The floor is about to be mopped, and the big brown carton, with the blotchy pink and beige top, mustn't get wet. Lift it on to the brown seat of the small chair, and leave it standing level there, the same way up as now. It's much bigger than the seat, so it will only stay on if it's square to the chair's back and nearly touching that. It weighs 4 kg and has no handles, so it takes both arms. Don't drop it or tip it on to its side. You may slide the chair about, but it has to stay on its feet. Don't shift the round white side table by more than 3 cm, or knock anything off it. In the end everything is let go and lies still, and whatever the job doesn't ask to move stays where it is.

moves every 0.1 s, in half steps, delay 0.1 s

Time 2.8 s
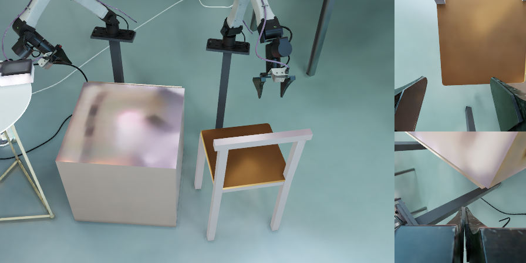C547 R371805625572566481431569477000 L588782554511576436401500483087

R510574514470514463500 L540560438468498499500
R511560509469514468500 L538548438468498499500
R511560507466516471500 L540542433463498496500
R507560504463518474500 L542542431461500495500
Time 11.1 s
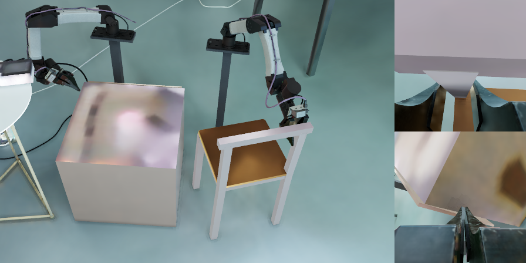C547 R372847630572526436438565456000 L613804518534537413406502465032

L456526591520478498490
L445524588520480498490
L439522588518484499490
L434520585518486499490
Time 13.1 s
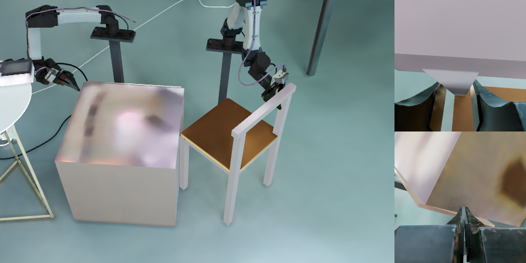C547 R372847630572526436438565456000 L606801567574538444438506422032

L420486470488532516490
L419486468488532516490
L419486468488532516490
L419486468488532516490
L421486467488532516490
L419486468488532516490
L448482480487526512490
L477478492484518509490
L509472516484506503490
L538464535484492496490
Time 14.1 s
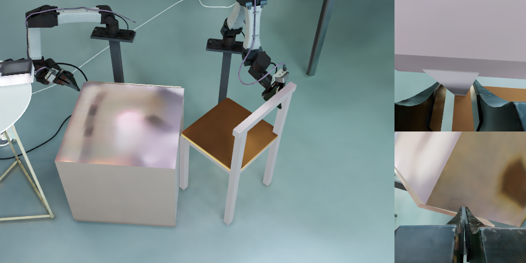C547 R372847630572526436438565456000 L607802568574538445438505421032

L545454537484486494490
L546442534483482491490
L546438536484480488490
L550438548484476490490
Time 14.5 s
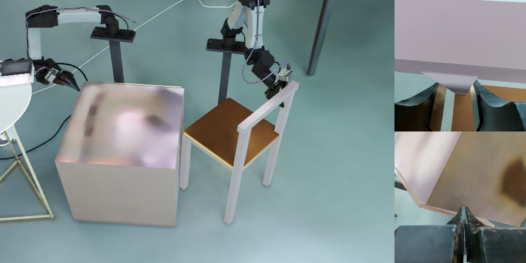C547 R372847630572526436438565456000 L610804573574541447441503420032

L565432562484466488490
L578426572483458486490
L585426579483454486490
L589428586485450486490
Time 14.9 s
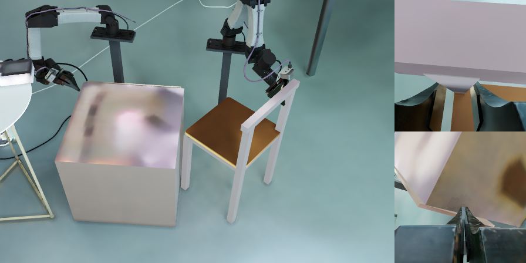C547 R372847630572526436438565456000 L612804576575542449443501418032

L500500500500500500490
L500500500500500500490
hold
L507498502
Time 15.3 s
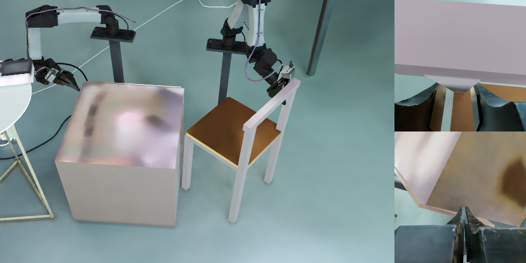C547 R372847630572526436438565456000 L613804577575542450444501417032

L508486498497502497490
L508474493494508494490
L514440479481510487490
L520404463469512480490
L530376460461510474490
L538350453451508471490
L556346472453496468490
L574344490454484466490
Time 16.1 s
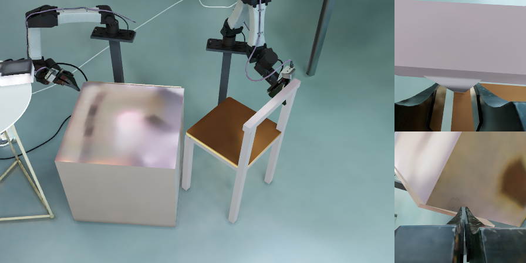C547 R372847630572526436438565456000 L613804576574543448442501419032

L579346497454480466490
L581348505456478465490
L585350512457474467490
L590350521457470467490
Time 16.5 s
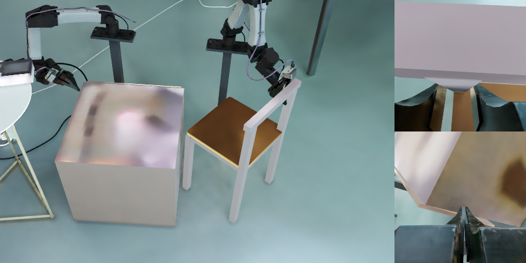C547 R372847630572526436438565456000 L614804577573543447441500419032

L592352527459466467490
L591354533459462469490
L591356539459460469490
L592358543461458468490
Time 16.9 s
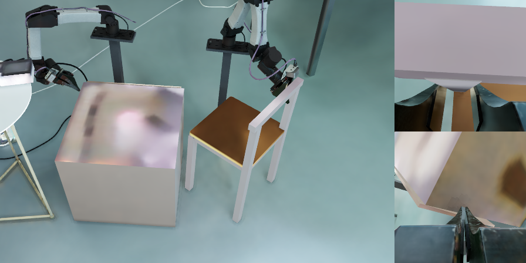C547 R372847630572526436438565456000 L617804579574544449443501418032

L594358549461456468490
L593360551464454469490
L594362555464452469490
L593364558464452469490
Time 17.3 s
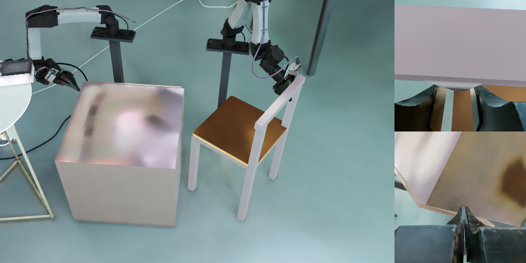C547 R372847630572526436438565456000 L620804583576545453448501415032

L591364558463450467490
L591366560465450467490
L589368561465450467490
L589368561465448467490
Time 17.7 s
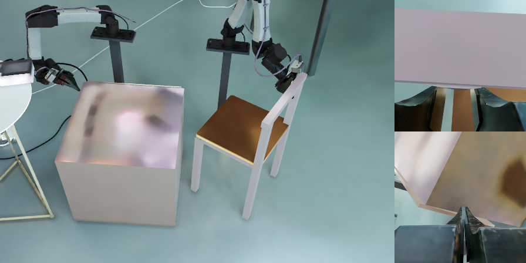C547 R372847630572526436438565456000 L623804588578547458452501412032

L587370559467448466490
L585370560467448466490
L578374551467452466490
L574378544467456466490
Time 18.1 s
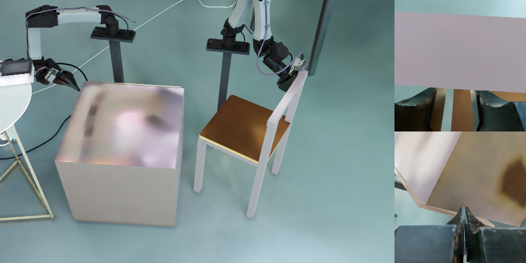C547 R372847630572526436438565456000 L625804592579548463457501410032

L556412539475464474490
L536446537485472484490
L523470543493474490490
L511494549499478498490
L513492548499478498490
L513492548499478496490
L513492548499478496490
L513492548499478496490
L513492548499478496490
L513492548499478496490
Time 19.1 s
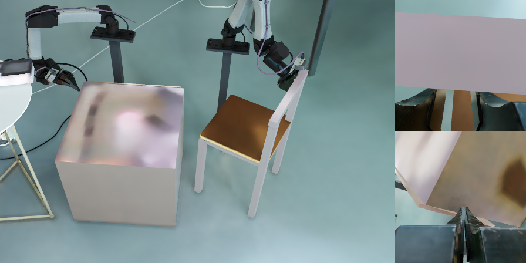C547 R372847630572526436438565456000 L625804593580548464459501409032

L512492547499478498490
L514492538499482498490
L513492529499484498490
L513492529501484498490
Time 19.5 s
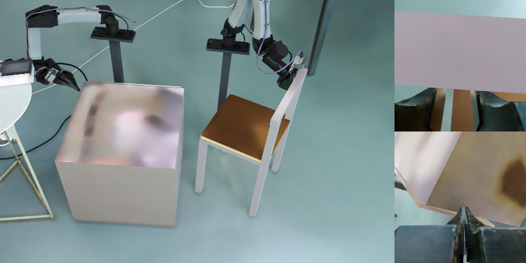C547 R372847630572526436438565456000 L625804595581548466461500408032

L514492525501486498490
L513492523501486498490
L513492521501488498490
L512492517501490496490
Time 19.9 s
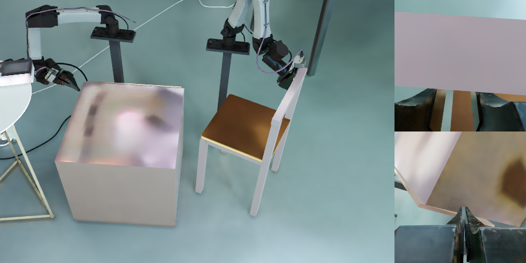C547 R372847630572526436438565456000 L625804597581549468463500407032

L512492513501492496490
L511492507501494496490
L510492505501496496490
L509492503
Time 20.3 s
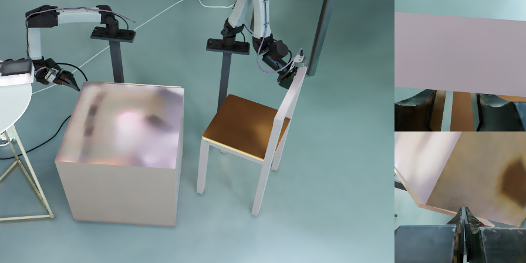C547 R372847630572526436438565456000 L626804598582549470466500406032

L509492503
L509492503
L525460492488492487490
L538426482475488478490
L555388475463482467490
L569352465450476459490
L575330458444476452490
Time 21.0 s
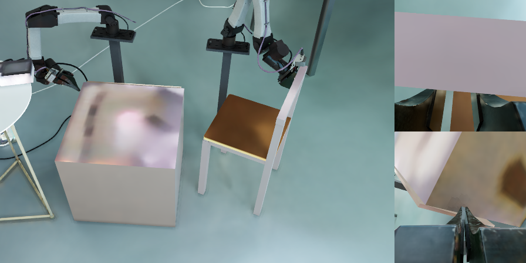C547 R372847630572526436438565456000 L627804600583549474470501405032

L580310448436476446490
L577314443438480448490
L575318436438482448490
L573318432438484448490
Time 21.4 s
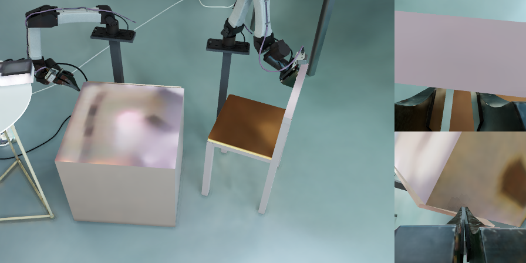C547 R372847630572526436438564456000 L629804604586548481477501403033

L572320428438484448490
L574320427438484448490
L577322429439482450490
L577322429439482450490
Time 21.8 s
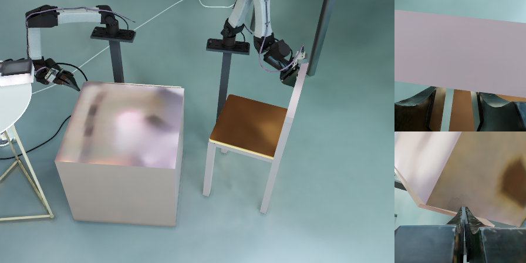C547 R372847630572526436438564456000 L629804605587547484481501402033

L577322429439482450490
L576322427441482449490
L578322426441482449490
L575324425441484449490
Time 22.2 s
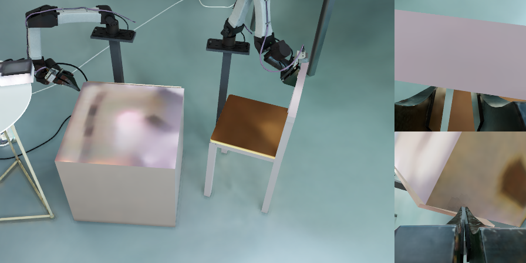C547 R372847630572526436438564456000 L630803606587547487485501401033

L573324424440486447490
L572326420441488449490
L569330418441492449490
L552374424455498461490
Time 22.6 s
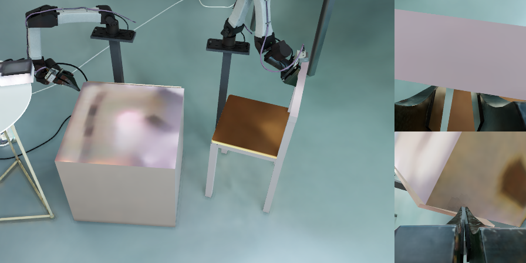C547 R372847630572526436438564456000 L630803607588547490488501401033

L535416429469506474490
L516454437481514485490
L496494447495520497490
L498492446495520497490
L498490446493520498490
L498490446493520498490
L498490446493520498490
L498490446495520497490
L498490446493520498490
L498490446493518498490
L499490448493518498490
L501490454493516498490
L496492459493516498490
L493492464491514498490
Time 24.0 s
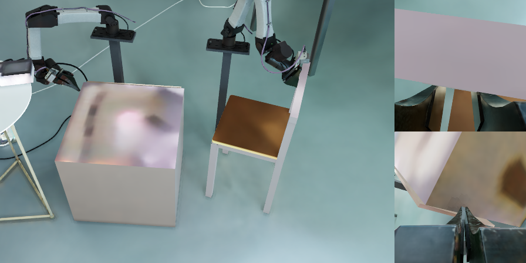C547 R372847630572526436438564456000 L631803606588547489486502401033

L493492469491512498490
L493492471492512500490
L492490473492510500490
L492492475492510500490
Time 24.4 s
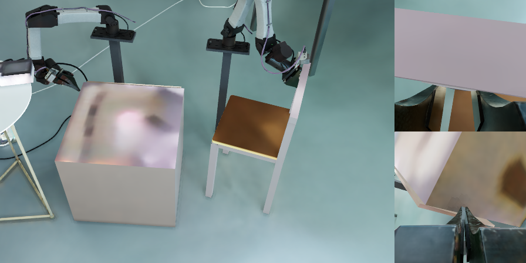C547 R372847630572526436438564456000 L632803605588546488485503401033

R501492489506512505500 L496494487494506500540
R500484479509524510500 L499496496496504499540
R494474466513536515500 L499498498496502499540
R480476454512542519500 L499514523504496505510
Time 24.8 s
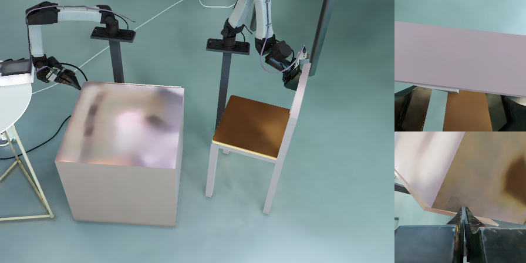C547 R375844631569530434435566462000 L631801600588543482480499402072

R477494453506532519500 L481516535504494507506
R482506462500522515500 L467514541504492507500
R489514472496514507500 L437512555504492507500
R501510483495510504500 L408514570507490508500
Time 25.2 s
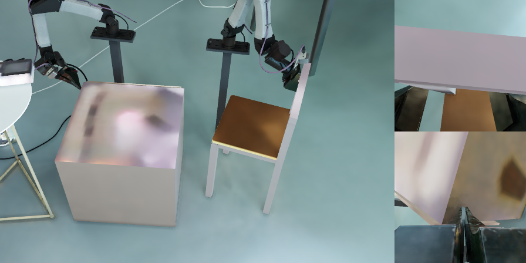C547 R375842627558539428427564476000 L630800599589542479478498402079

R519502492499506496500 L380522578514500512500
R536498502503504489500 L367534584524506518500
R550492512508504479500 L388560592542518523500
R566490524514504469500 L414582595558526526500
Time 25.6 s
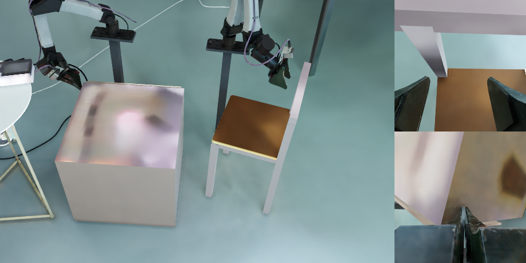C547 R377844627556540428426564479000 L613795598586540468467494406079

R586484537516502462500 L430602594569536527500
R609480549519500452500 L429608589575548527500
R624480558518498451500 L425608583575556527487
R637478567519498446500 L424602580573560526487
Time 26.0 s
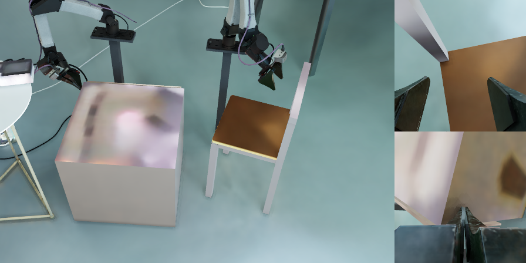C547 R377843627555540427426564479000 L605800600577550460449509414077

R652476575521496444500 L419600579568564525478
R662476580521494439500 L417600584568566525486
R672474584521492437500 L411600586566568526478
R679470586522490435500 L407600587564570526486
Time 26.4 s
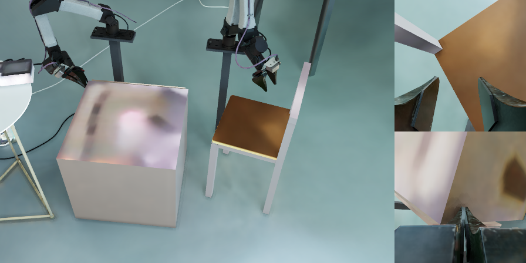C547 R383844632556537426427565477000 L597807601560561449425523438051

R682464585522488435500 L403600592563570529478
R682460585522488435500 L396602598561572530486
R679460581521486437500 L389604603560572532478
R674458579518486442500 L383604611559574535486
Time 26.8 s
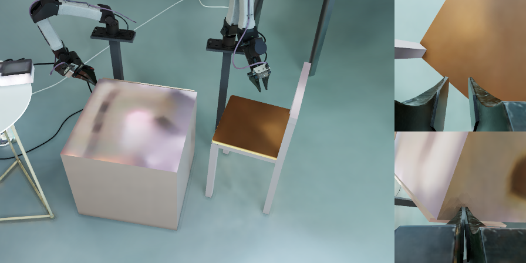C547 R397845639562530427435572474000 L587813601536572440407528476022

R667456575517484447500 L378600614557574535478
R661454570518484449500 L375592619551576539486
R649454565517486453500 L372586622548576540500
R642456561516486456500 L371580625542576544500
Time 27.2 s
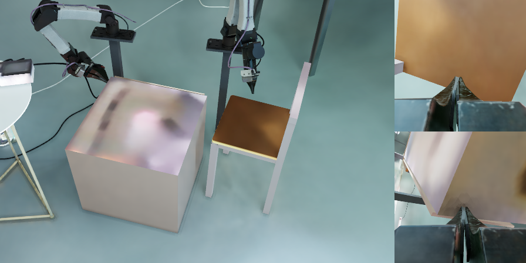C547 R411844644567523429444578472000 L575819603509579439404523516000

R630458557515488460500 L369572627539574545500
R619460554514488462500 L368564630533574546500
R588466542512490469500 L366556630528572550500
R562470533511494476500 L362548632524572553500
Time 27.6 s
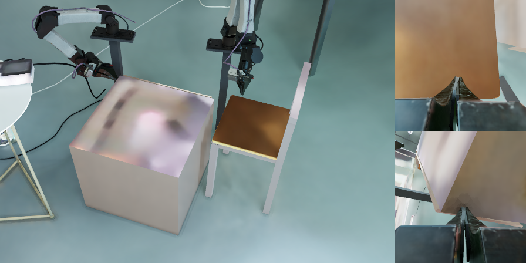C547 R419843647570519431450582472000 L564823606483580443414516548000

R532480517504500486500 L361542634521568556500
R514490506500504494500 L361532634518566559500
R496494501497506497500 L362526638517562562500
R479496498494508500500 L362518638515558564500
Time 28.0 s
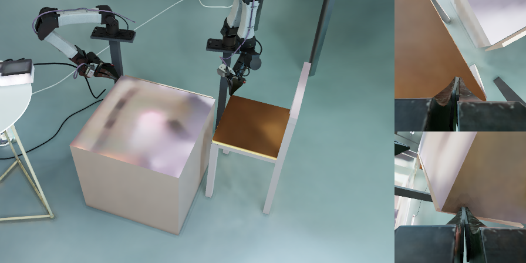C547 R420843647570519431450582471000 L551828611453574452436509576000

R464496505494508500500 L372512635519550563500
R461492516 L381506630521542563500
R484486522500498494500 L408494611526526551500
R506482519502494491500 L428486601529512541500
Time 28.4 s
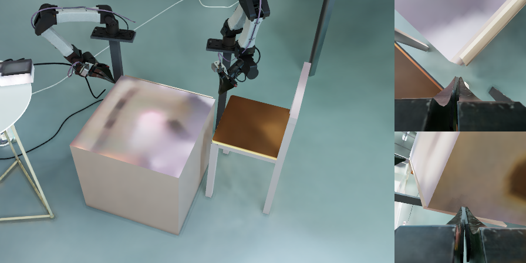C547 R410846646564520425444578472000 L538833619428561466461505592000

R522480516503490489500 L443478595533502534500
R521482513503492491500 L447480595538498530500
R517484509502494491500 L450484599542496529500
R515486508502496493500 L452484598544496528500
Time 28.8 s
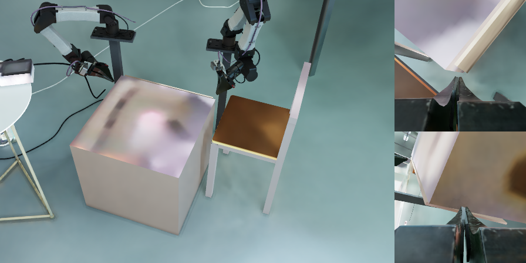C547 R411845648565519426445579472000 L537832619426558466464508593000

R514488506500496494500 L457486592544496526500
R512492505 L463490584540496523500
R509494503 L470492568534496517500
R507496502 L480494552529496512500
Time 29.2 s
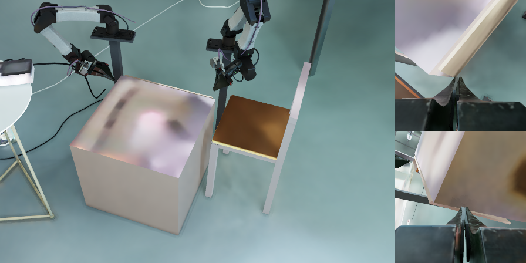C547 R412843648567518427447580471000 L533831625422555470464499593000

R507498502 L485496540524498510500
R505500503 L490498528519498507500
R504500501 L494498521516498506500
R504500501 L496498514511498503500
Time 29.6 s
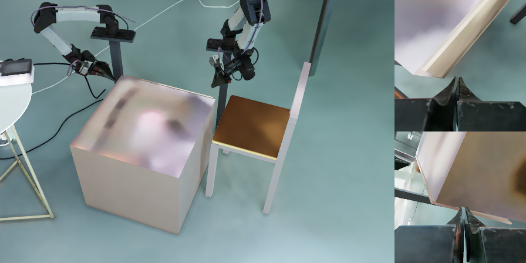C547 R412843648567517428448580471000 L532831629420554474464491593000

R504500501 L498500509509498502500
R504500501
R504500501
R504500501
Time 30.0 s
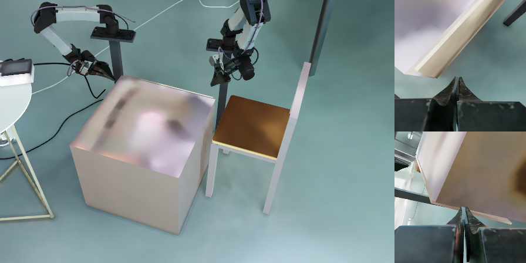C547 R412843648567517428448580471000 L531830631419554476463486592000

R504500501
hold
hold
hold
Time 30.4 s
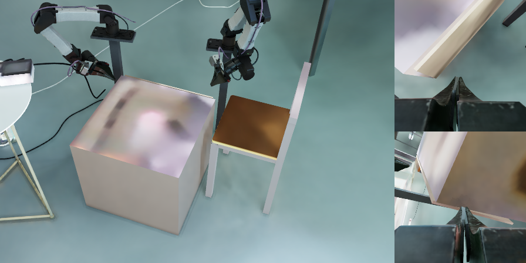C547 R413843649567517428448581471000 L531830631419554476463485592000

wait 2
R487474500 L502504499
R477448499501498502500 L500506500498500501500
R457454488496490516500 L499508498
R434474476490482530500 L499510498
